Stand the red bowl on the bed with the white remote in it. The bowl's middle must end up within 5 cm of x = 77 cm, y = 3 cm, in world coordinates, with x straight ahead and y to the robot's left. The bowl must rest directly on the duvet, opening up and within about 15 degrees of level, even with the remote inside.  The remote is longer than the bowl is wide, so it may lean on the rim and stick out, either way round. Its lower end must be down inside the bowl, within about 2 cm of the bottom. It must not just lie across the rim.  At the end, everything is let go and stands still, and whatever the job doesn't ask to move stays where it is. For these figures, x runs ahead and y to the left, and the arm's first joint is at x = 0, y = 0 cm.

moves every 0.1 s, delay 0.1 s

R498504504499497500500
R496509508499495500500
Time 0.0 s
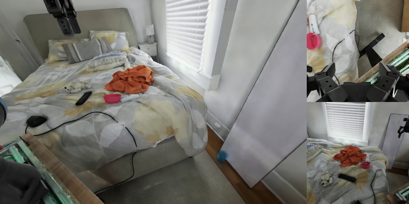C536 R445507343499600501530501405085

R490521519497488500495
R485533528495481501495
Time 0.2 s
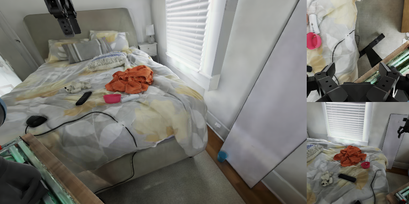C536 R444507343500600501531501405085

R477549542493472501489
R471562553491465501489
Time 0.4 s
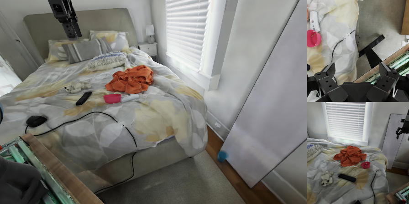C536 R443510347500600499538500407084

R465572561489459501486
R462578566488455501488
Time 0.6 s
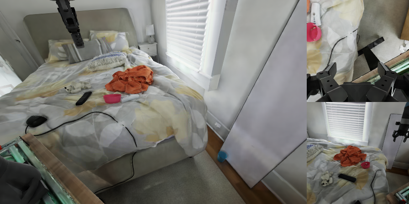C536 R440517353500600496550497414079

R460581569488453501486
R459583570488453501488
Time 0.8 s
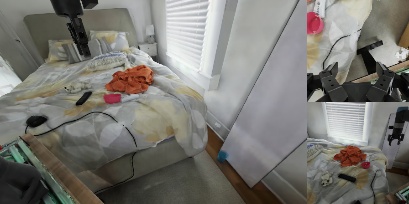C536 R436526361500600491565493425073

R459584571487452501486
R459584571488452501488
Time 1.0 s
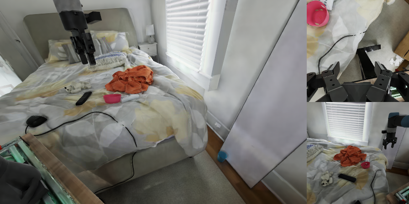C536 R431535369502599487579490439067

R459584571487452501485
R459584571488452501488
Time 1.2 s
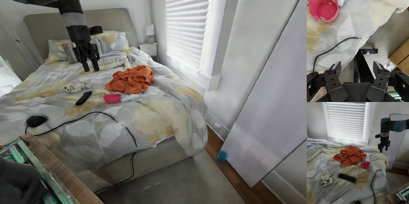C536 R427545378505598482589488457061

R460583572488452501485
R460583572488452501488
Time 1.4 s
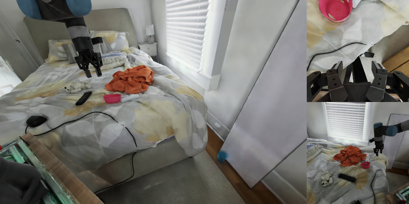C536 R423553385508598480595487471057

R462580569488454500487
R464576565489457500490
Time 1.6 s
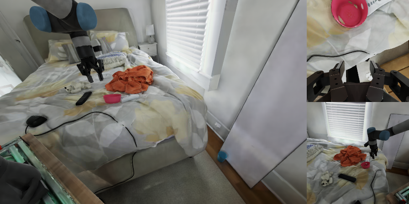C536 R419562394512597477599486492051

R469566556490462500490
R473558548491468500493
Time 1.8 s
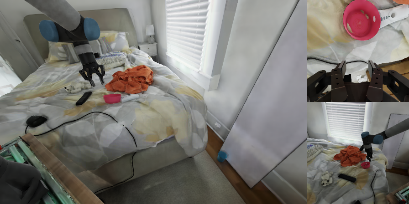C536 R413574404517595475598486516043

R479544536493475500494
R484533526495482500500
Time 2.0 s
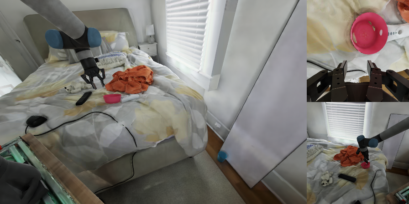C536 R410581410521594474595487530040

R490522516497488500500
R494514509498493500500
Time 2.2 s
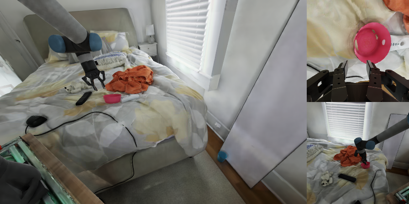C536 R408584413523594474592488537038

R496508504499496500500
R498505501
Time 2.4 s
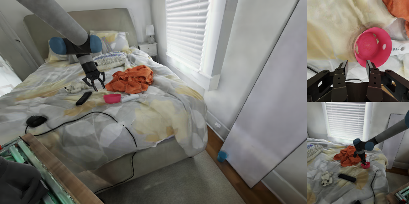C536 R407586415524593474590488541036

R498503500
R499503499
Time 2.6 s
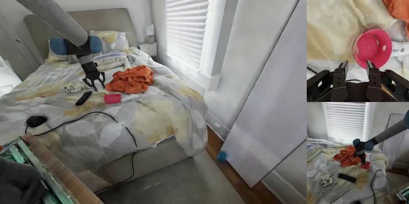C536 R407587416524593474590488542036

R499502499
R499502499
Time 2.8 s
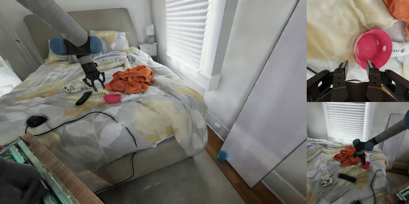C536 R407587416524593474590488542036

hold
hold
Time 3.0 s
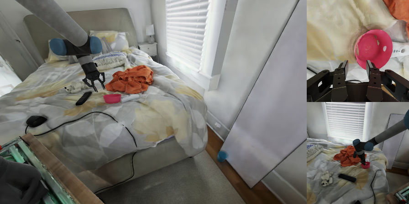C536 R407588416525593474590488543036

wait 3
R501504499
R501508499
R502511498
R502514498
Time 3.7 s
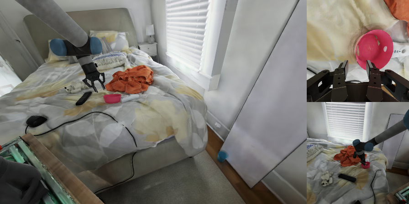C536 R407588416525593474590488543036

R502515498
R503516498500501501500
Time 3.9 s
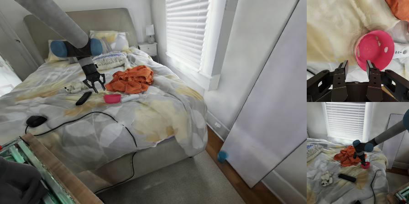C536 R407589415525593474590488543036

R503517498
R503517498
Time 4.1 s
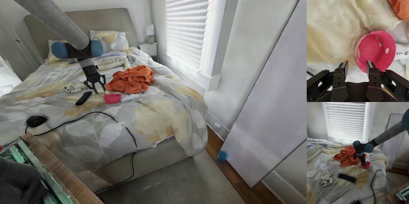C536 R407592415524593474590488543036

R503515498
R502514498
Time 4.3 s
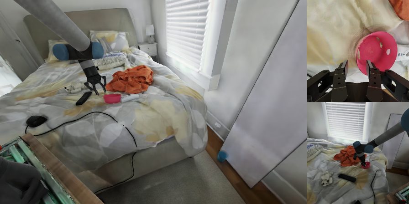C536 R407594415524594474590489542036

R502515498
R502515498
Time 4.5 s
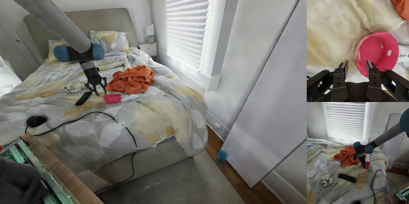C536 R407595415524594474590489542036

R503516498
R503516498
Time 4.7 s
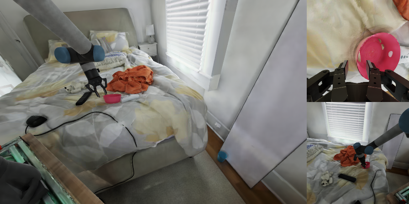C536 R407597415524594474590489542036

R503517498
R503517497
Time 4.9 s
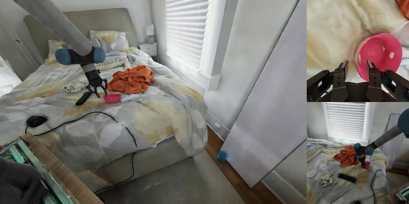C536 R408599415524594474590489542036

R503517497
R502515498
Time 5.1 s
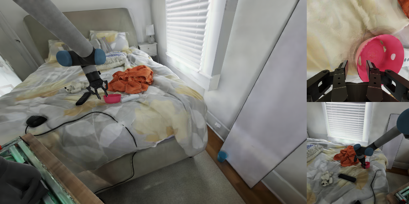C536 R408601414524594474590489542036

R502510498500500501464
R502507499500500501464
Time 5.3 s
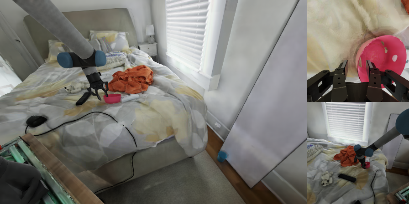C536 R408603414524594474590489542036

R501504499500500501464
R501502499
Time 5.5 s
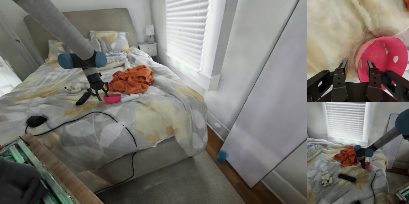C536 R408604414524594474590489542036

R501501499500500501473
R501501500500500501487
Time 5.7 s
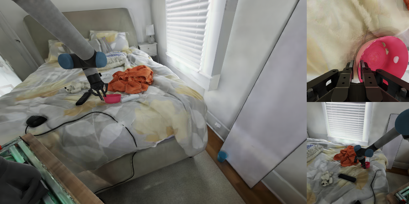C536 R408604414523594474590489542008

hold
hold
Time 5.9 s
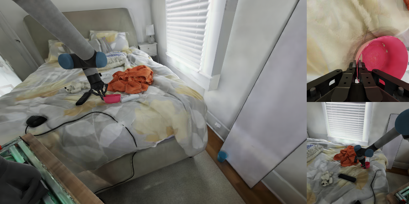C536 R408604414523594474590490542003

R500500500
hold
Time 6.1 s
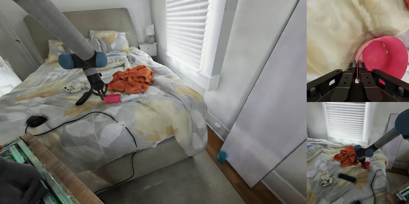C536 R408604414523594474590490542003

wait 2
R500494500
R500488500
R500470500
R501453501
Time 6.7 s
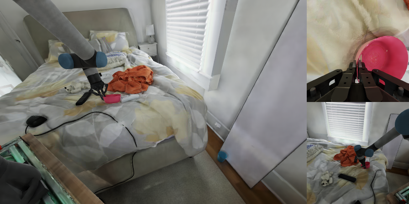C536 R408604414523594474590490542003

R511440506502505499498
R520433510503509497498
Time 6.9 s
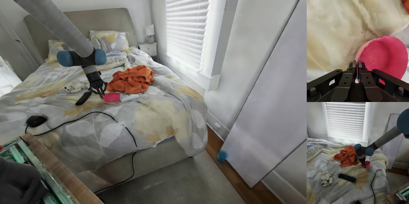C536 R408601413522594474590490542003

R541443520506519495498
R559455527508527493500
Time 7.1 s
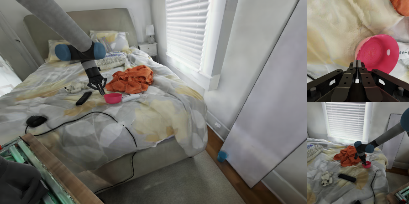C536 R410592414522594474591489539001

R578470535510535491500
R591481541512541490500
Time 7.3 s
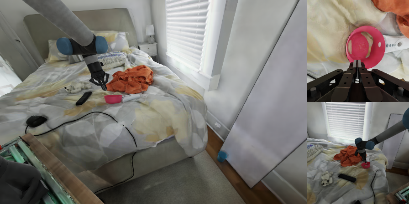C536 R416587417522594474595486529001

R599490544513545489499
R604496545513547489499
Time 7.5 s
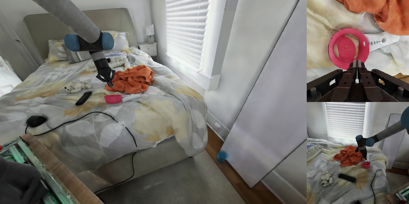C536 R427584422522594475597481513001

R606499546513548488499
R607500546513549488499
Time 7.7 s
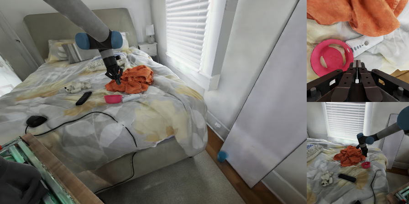C536 R439584428521595476597477492001

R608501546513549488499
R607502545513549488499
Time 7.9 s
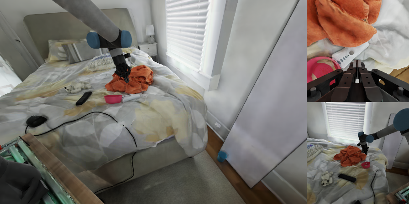C536 R452584433521595477592473472001

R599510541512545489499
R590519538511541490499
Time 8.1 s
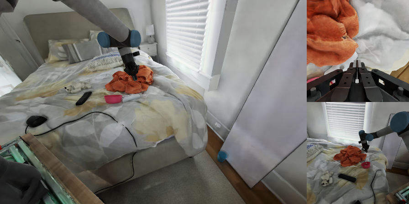C536 R461584438521595478585471457001

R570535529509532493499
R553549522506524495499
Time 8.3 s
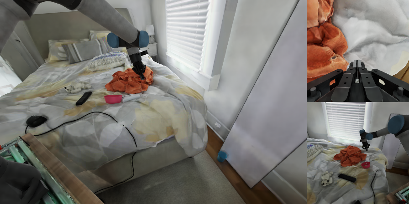C536 R476586444521595479572470437001

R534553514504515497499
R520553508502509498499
